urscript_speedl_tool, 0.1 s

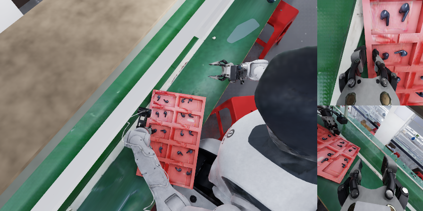R 263 817 525, -100 5 4, 1 -52 85, 57. L -65 1009 277, 11 86 49, 98 -1 -21, 16. Camera 1044, 0 93 37, 100 0 0

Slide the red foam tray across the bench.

speedl(in_tool([-0.005, -0.043, -0.044, 0.05, 0.21, -0.33]), a=5) # right
rq_move(137) # right
speedl(in_tool([0.031, 0.068, 0.024, -0.22, -0.04, 0.45]), a=5) # left
rq_move(255) # left
